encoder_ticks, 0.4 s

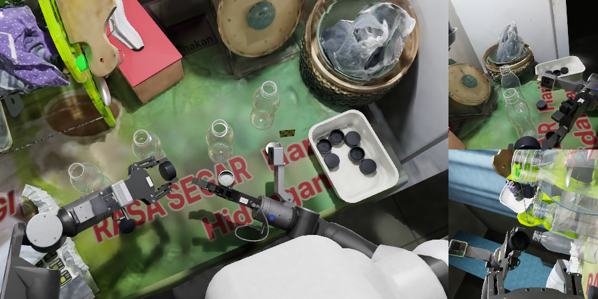R joints -21 22 -31 -95 84 5 42, 317 26 165, 63 72 30, 32 11 -94, 70. L joints -3 55 18 -111 -24 0 -56, 357 85 214, 18 -90 -40, -96 -8 -26, 40. Camera 113 58 1104, 26 -11 -96, -39 -92 0
1809,2293,1698,965,3006,2108,2531,70,2018,2678,2255,789,1771,2053,1411,40

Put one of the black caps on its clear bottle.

1823,2298,1702,987,2931,2047,2518,70,1870,2685,2309,759,1820,2245,1349,0
